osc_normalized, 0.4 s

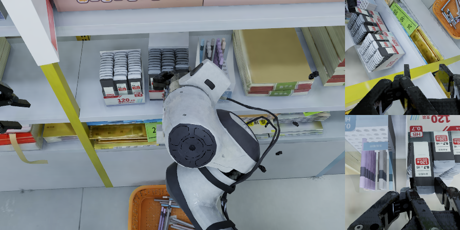R 471 -17 144, 84 -3 -54, 4 100 1, 32. L 327 315 210, 34 -56 -75, -61 48 -63, 46. Camera -3 33 718, 52 -3 -85, -6 -100 0

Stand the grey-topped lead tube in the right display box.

[0.000, 0.003, -0.018, -0.009, 0.018, 0.003, 0.99, 0.000, 0.000, 0.000, 0.000, 0.000, 0.000, -0.03]
